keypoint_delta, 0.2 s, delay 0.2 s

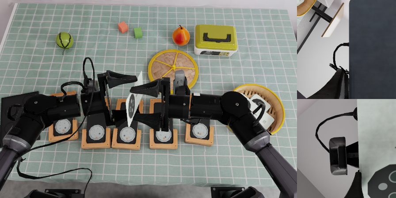R -25 521 218, -98 13 13, 4 83 -56, 73. L -36 534 244, 97 10 24, -5 -84 55, 94. Camera 872, 1 91 40, 100 -1 0

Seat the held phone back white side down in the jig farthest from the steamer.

R500500500500510494500492506 L501505505501529486497475521
